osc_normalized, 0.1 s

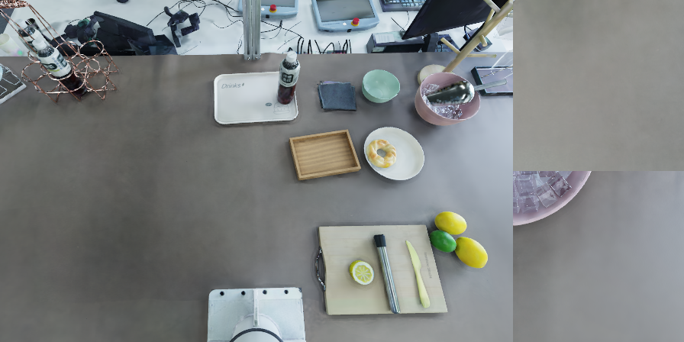R 508 -787 202, -5 -7 -100, 11 -99 7, 41. L 466 835 228, -1 11 -99, -1 -99 -11, 88. Camera 175 -4 810, 36 -1 -93, -2 -100 0

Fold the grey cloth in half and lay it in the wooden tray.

[0.060, 0.153, -0.026, 0.003, -0.004, -0.001, 0.09, 0.000, 0.000, 0.000, 0.000, 0.000, 0.000, -1.00]
